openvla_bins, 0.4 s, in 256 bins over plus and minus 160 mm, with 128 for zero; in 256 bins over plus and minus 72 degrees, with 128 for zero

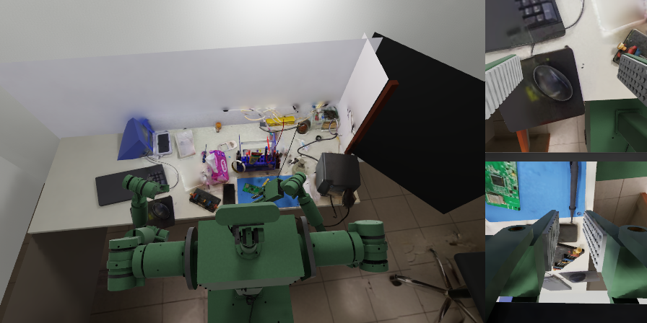R 63 209 1382, -56 40 73, -4 87 -50, 24. L -431 149 1308, 1 21 98, 100 -5 0, 85. Camera 1395, -2 -50 -86

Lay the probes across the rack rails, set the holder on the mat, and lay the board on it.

126 138 142 128 127 127 73 128 128 128 128 128 128 255
